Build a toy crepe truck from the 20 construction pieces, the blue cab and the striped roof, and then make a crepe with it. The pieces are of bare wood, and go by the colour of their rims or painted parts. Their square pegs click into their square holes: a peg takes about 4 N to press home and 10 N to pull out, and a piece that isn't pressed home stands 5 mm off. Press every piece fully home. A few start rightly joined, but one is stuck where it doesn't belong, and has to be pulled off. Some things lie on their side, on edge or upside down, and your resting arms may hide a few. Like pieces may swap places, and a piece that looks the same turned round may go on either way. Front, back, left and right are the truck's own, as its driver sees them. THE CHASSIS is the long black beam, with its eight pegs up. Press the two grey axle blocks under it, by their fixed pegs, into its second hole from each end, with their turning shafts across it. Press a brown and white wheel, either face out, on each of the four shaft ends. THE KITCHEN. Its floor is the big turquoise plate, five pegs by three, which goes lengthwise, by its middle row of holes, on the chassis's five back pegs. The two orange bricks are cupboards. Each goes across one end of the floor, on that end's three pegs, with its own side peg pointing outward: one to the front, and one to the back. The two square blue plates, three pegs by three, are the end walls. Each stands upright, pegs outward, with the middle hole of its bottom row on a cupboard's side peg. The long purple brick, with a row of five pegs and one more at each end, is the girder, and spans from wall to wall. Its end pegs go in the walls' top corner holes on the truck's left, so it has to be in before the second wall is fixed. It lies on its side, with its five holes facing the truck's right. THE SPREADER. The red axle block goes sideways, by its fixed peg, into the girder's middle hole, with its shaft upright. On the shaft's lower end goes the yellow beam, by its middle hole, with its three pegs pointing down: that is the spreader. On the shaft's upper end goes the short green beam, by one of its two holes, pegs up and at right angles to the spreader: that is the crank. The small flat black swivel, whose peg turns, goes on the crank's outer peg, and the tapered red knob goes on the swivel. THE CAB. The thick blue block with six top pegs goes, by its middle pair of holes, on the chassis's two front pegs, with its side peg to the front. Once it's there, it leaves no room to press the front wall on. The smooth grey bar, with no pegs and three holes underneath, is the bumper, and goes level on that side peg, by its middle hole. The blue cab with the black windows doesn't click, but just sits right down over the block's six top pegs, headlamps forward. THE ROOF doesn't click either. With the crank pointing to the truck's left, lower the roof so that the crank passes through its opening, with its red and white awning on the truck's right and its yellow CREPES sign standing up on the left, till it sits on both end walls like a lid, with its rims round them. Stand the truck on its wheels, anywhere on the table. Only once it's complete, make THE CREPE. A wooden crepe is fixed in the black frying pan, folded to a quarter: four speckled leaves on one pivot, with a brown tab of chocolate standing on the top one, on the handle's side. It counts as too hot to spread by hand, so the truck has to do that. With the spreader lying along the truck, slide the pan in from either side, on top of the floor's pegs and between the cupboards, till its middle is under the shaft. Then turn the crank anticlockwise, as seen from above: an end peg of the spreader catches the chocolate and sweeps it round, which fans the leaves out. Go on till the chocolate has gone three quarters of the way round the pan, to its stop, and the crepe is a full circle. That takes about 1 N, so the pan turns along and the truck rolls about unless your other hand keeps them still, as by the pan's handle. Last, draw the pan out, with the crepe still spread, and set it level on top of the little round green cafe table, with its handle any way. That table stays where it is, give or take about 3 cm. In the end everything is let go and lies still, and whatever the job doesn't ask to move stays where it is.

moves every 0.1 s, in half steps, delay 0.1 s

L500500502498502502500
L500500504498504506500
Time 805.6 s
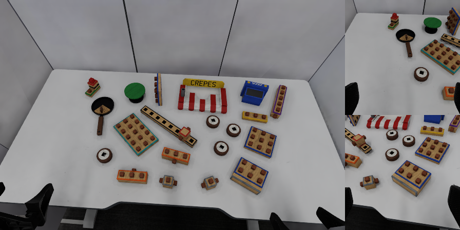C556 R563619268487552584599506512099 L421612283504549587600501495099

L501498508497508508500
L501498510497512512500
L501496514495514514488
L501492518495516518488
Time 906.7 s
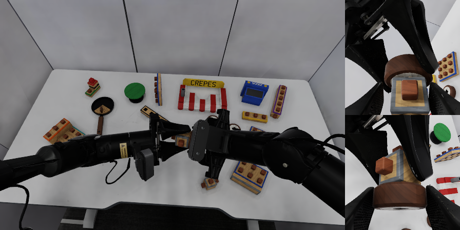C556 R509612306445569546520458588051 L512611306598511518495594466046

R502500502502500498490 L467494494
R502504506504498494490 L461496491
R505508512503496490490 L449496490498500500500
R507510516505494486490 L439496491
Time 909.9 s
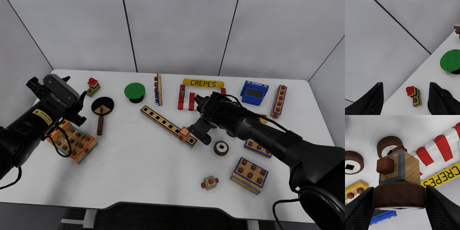C556 R532645346516583554420479557051 L436603345516532593564569465046

R530522548511480459490 L430510477478460476500
R523520542509484465490 L436512471478460474500
R519518539508486471490 L439512466478462474500
R514524531506490479490 L445514460478462474500
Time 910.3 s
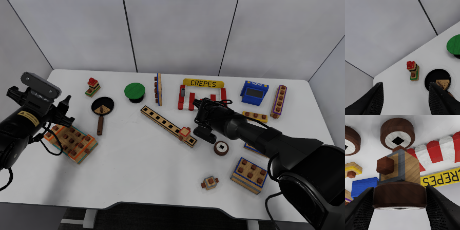C556 R537650353527576559412495547051 L424605341501542591579555473046

R512528525507492483490 L451514456478464472500
R511528517505496488490 L458516451476466470500
R511528511503498492490 L466518448476466470500
R512520505502498494490 L476518446476470468500
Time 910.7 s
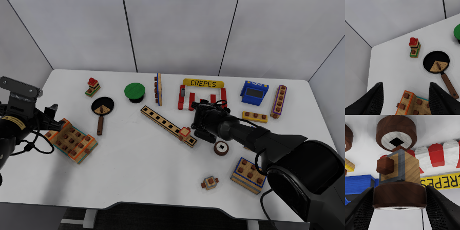C556 R537655356529573562409500542051 L415609334491554584591539484046

R512510503 L482520443476470468500
R512502501 L490516445478474468500
R512500501 L496514448480478471500
R512500501 L497508464486484479500
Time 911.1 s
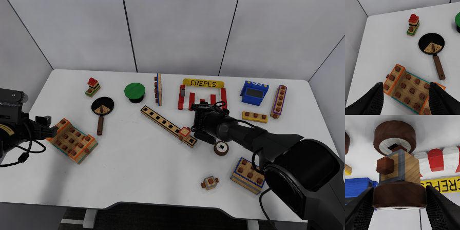C556 R537657357528572563409501541051 L412613325489566574598521495046

R512500501 L500506470489486483500
R510500501 L502502474491488487500
R508500501 L502500476491490489500
R504500500 L502500480491492489500
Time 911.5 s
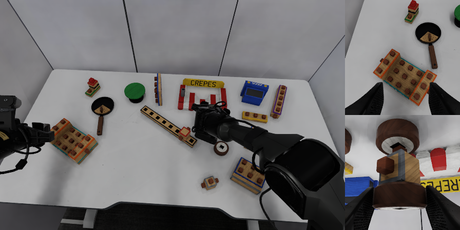C556 R538657357529572563409502541051 L412615320491572569599512501046

L503500482493494488500
L503500484493494490500
L503500484493496492500
L503498484494496494500
